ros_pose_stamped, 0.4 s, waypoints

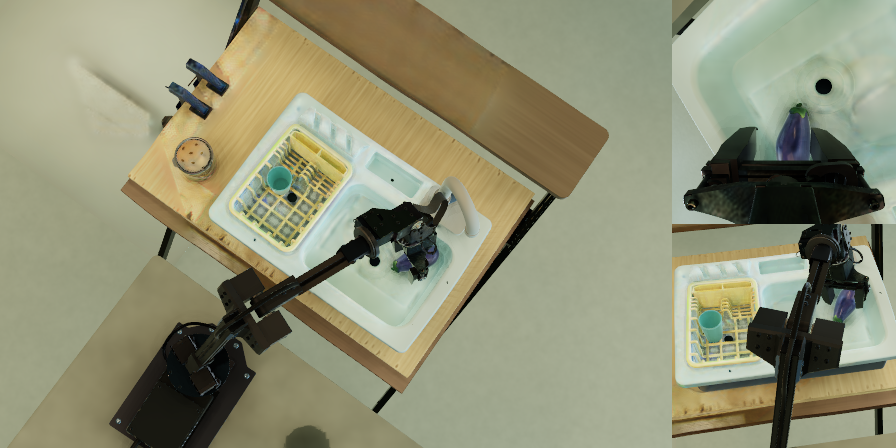R 318 -197 66, -17 -20 -96, 53 80 -26, 49. Camera 81 -193 1473, 16 9 -98, 53 -85 1
pose: {position: {x: 0.3181, y: -0.1969, z: 0.0662}, orientation: {x: -0.288, y: -0.948, z: 0.123, w: 0.053}}
gripper: {position: 0.0488}

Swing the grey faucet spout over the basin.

pose: {position: {x: 0.3182, y: -0.2326, z: 0.1358}, orientation: {x: -0.513, y: -0.852, z: -0.091, w: -0.057}}
gripper: {position: 0.0494}
